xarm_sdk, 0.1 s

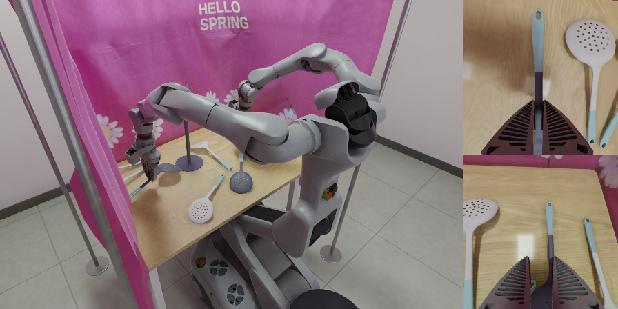R 636 -201 82, 34 -12 -93, -4 -99 11, 43. L 629 321 64, 9 0 -100, 96 25 9, 14. Camera -391 696 897, 63 -53 -57, -64 -77 0
right.set_servo_cartesian([636.0, -200.6, 81.7, 173.1, -19.8, 0.2])
right.set_gripper_position(305)
left.set_servo_cartesian([629.3, 320.9, 63.7, 174.9, 1.6, 104.3])
left.set_gripper_position(96)

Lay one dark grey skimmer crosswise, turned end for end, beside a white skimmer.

right.set_servo_cartesian([634.8, -212.6, 81.7, 172.7, -20.2, 0.0])
right.set_gripper_position(311)
left.set_servo_cartesian([630.2, 321.0, 52.9, 174.9, 1.6, 101.3])
left.set_gripper_position(0)
